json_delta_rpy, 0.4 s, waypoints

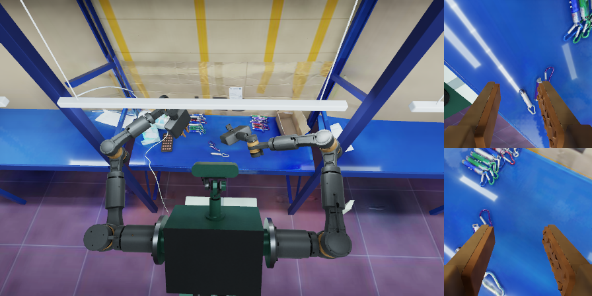R 601 -31 148, 59 40 -70, 56 -83 0, 30. L 586 198 164, 6 -20 -98, 87 -47 15, 23. Camera -168 -45 1219, 53 3 -85, 3 -100 -2

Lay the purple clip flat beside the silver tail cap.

{"done": true}
